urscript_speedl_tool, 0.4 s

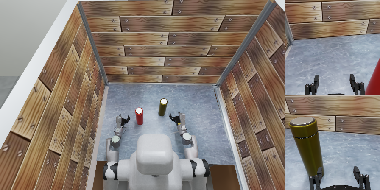R 257 1161 574, -17 26 95, 98 1 17, 70. L -183 1175 565, 15 25 96, 99 -1 -15, 70. Camera 1302, -2 83 56, 100 2 0

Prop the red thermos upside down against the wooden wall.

speedl(in_tool([0.000, 0.000, 0.000, 0.00, 0.00, 0.00]), a=5) # right
rq_move(0) # right
speedl(in_tool([-0.042, 0.072, -0.043, -0.38, 0.22, 0.06]), a=5) # left
rq_move(0) # left
